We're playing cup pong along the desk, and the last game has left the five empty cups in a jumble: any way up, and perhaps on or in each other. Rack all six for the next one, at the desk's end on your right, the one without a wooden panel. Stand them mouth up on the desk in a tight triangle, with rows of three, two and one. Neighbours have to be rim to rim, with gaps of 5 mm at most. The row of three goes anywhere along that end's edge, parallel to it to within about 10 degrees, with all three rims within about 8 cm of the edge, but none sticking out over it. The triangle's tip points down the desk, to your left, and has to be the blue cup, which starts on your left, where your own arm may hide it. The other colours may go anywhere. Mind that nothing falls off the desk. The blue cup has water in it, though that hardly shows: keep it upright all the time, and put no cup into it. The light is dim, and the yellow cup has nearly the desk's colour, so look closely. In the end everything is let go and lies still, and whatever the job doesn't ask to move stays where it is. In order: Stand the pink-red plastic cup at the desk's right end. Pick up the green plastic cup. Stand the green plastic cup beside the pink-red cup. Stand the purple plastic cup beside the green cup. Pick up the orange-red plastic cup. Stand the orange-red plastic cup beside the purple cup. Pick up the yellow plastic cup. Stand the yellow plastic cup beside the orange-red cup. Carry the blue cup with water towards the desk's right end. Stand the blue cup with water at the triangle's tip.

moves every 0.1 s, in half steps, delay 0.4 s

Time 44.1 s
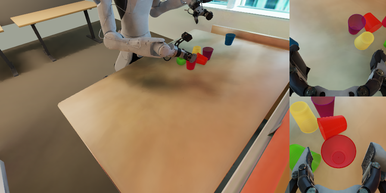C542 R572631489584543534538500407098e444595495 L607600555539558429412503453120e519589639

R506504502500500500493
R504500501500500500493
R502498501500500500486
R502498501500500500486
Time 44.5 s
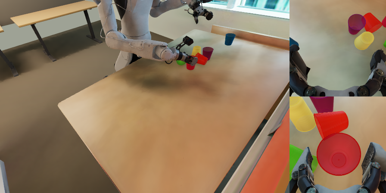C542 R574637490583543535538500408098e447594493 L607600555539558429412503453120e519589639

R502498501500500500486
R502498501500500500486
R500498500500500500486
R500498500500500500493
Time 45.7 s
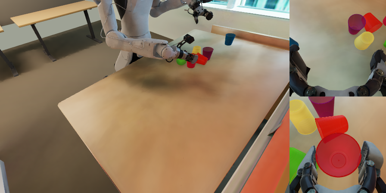C542 R575633491583544535538501408080e447594493 L607600555539558429412503453120e519589639

R501444496
R499478497
R499492497
hold
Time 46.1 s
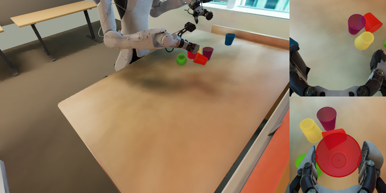C542 R575612491583543535538501408080e445593490 L607600555539558429412503453120e519589639

hold
hold
hold
hold
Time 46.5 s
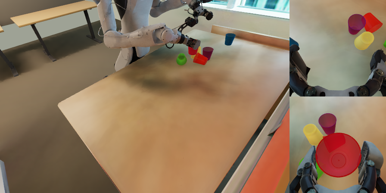C542 R575609490583543535538500408080e445592489 L607600555539558429412503453120e519589639

hold
R498500493501502498490e497502501
R498498474503508499490e494504504
R492496447505516497490e491506508
R487496420506524496490e485508512
R477498393508530494490e480510515
R461500369508538494490e475512517
R442508346510544495490e470514522
R420516334510548495490e466514525
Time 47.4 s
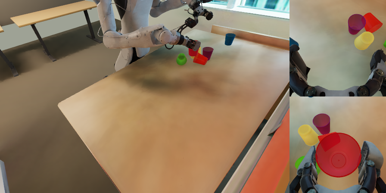C542 R573608481587541527529502404080e443593490 L607600555539558429412503453120e519589639

R396524320509554497490e464514526
R368534315509558497490e461514529
R340540316509560499490e458512532
R310548325508562503490e455510534
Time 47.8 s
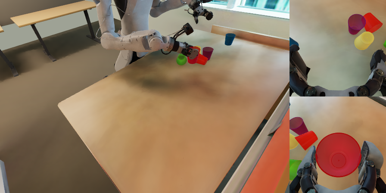C542 R563608451593536503500507400080e438596494 L607600555539558429412503453120e519589639

R284550338505562504490e455510534
R263550356504562506490e454506535
R249548374502562507490e455504534
R241542399501560509490e455502534
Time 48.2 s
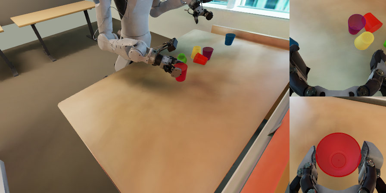C542 R532615414587536466460513409080e431598500 L607600555539558429412503453120e519589639

R241536424501556509490e458500532
R246526447499552510490e460498531
R260520467498548512490e465498530
R284512485498542512490e468496527
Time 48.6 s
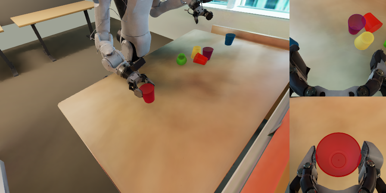C542 R490622390567539437429512431080e423599505 L607600555539558429412503453120e519589639

R313504497499536510490e473496523
R347500504499528508490e477496518
R389498505498520506490e483496513
R434500503498512506490e491498508
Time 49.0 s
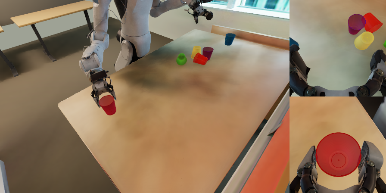C542 R436627379535542416407505463080e415599512 L607600555539558429412503453120e519589639

R473502504499506502490e497500503
R493502502
hold
hold
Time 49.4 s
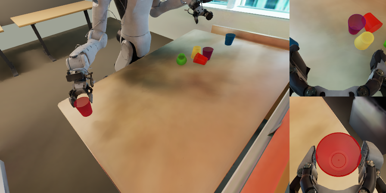C542 R412626380520542412403500478080e412598514 L607600555539558429412503453120e519589639

hold
hold
hold
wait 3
L492510491501504503500e501502496
